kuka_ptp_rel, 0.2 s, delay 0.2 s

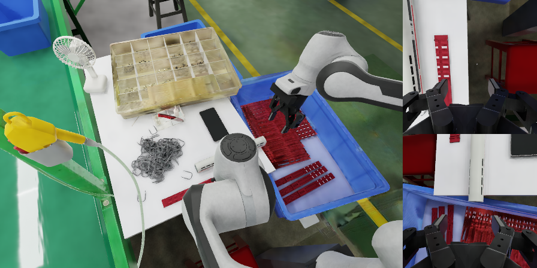R joints -87 73 85 -118 -56 100 -110, 501 -387 115, -19 30 -94, 98 2 -19, 66. L joints 67 -40 -114 -125 -53 131 33, 368 -98 92, 1 -3 -100, -100 1 -1, 62. Camera 232 49 774, 46 -20 -87, -40 -92 0

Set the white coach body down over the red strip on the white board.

R: PTP_REL {A1 -2.72, A2 -0.41, A3 1.05, A4 0.18, A5 -0.08, A6 -0.58, A7 -1.81}
R: GRIP(66.1)
L: PTP_REL {A1 2.98, A2 -2.17, A3 -1.31, A4 4.73, A5 0.10, A6 -1.98, A7 -1.16}
L: GRIP(62.0)
